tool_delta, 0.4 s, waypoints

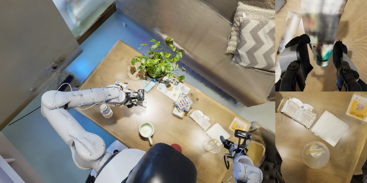R 523 1098 23, 16 75 65, 97 0 -24, 119. L -23 1248 266, 50 86 2, 3 0 -100, 31. Camera 1377, 0 97 26, 100 0 0

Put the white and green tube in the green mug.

R500500500500500500501 L514600495498500501489
